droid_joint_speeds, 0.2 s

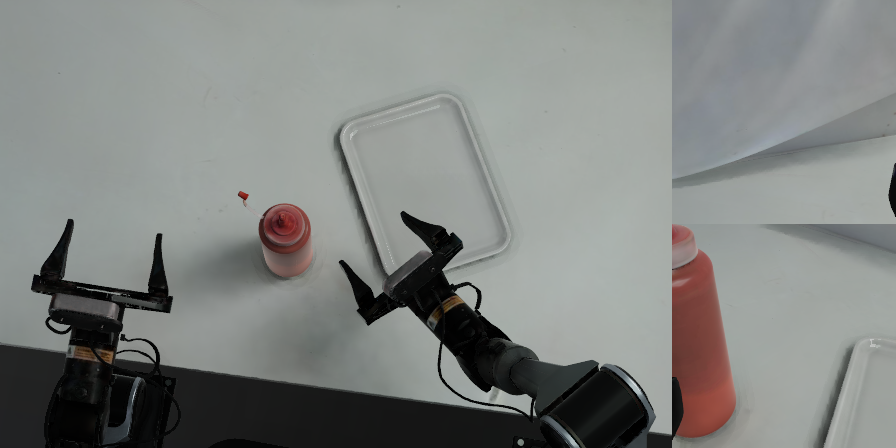R joints 50 96 -22 -1 -50 -1, 261 -10 130, 62 71 -32, 75 -66 1, 100. L joints 0 -2 -1 6 5 3, 183 309 253, 100 3 4, 4 -99 -17, 100. Camera -76 -7 1434, 26 4 -96, 17 -99 0

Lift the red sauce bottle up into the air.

[0.25, 0.48, -0.14, -0.02, -0.26, 0.02, 0.00, 0.00, 0.00, 0.00, 0.00, 0.00, 0.00, 0.00]
